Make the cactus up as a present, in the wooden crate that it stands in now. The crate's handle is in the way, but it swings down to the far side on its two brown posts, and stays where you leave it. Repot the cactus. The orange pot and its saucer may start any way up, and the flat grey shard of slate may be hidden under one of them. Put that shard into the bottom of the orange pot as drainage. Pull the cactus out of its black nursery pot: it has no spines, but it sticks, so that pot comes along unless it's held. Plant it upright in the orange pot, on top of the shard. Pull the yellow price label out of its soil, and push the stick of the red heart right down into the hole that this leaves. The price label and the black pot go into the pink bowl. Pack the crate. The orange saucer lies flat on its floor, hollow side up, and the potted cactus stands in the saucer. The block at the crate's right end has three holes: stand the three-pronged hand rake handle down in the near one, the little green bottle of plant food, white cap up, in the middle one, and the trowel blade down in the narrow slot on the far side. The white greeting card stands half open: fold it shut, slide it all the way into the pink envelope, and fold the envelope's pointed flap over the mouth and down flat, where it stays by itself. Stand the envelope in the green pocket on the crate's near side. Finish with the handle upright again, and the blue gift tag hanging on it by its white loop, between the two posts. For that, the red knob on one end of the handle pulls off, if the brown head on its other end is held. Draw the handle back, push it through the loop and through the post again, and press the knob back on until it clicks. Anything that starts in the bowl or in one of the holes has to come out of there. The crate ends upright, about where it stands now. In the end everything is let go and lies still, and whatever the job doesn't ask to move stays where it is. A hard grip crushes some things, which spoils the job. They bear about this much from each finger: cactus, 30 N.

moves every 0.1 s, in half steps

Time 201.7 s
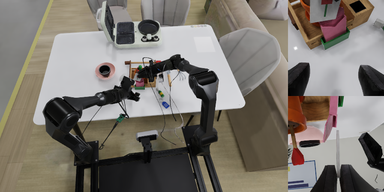C561 R487689391410544497499491400003 L481703376530576557587503450062

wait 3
R502502502502502498499
R502504506
R499508508
R499512512
R499516514
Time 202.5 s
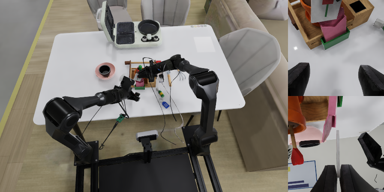C561 R487689391410544497499490400003 L481703376530576557587503450062

R501520514
R501522514
R501522512
R501520510
R501520508
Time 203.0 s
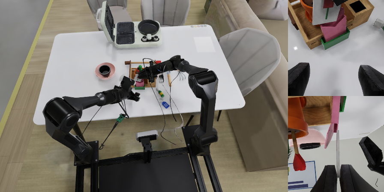C561 R488691391410544496500491400003 L481703376530576557587503450062

R505520508
R507518508
R511516509502502496499
R514514507
R516514505500502494499
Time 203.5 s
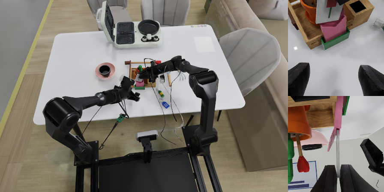C561 R489692392410544498499491400003 L481703376530576557587503450062

R518512503500500494499
R516510501500500494499
R514506501
R506506500501498490499
R500506500501498484499
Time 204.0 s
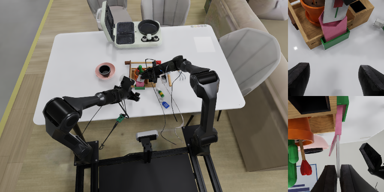C561 R492694392412548497498490400003 L481703376530576557587503450062

R496506500501496480499
R490504503504496476499
R486506503506496476499
R486506505506498474499
R490508507505500478499
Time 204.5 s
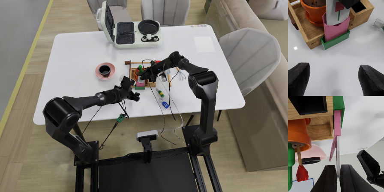C561 R491695391420560493501490401003 L481703376530576557587503450062

R491510509505500480499
R491512509507500484499
R491514509507500486499
R491518509507502488499
R491520511507502490499
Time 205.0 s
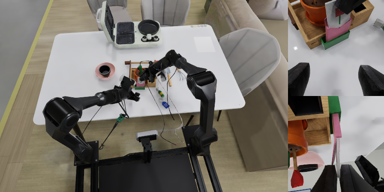C561 R490696390425566491502489401003 L481703376530576557587503450062

R491522511506502492499
R493526514506502492499
R493528514506504492499
R493532512506504492499
R497530512506504492499
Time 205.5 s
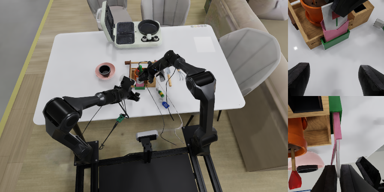C561 R489696390426567492502491400003 L481703376530576557587503450062

R499530510504502492499
R499528510504502492499
R499528510504502492499
R499528510504502492499
R501528510503502492499
R502526506502502494499
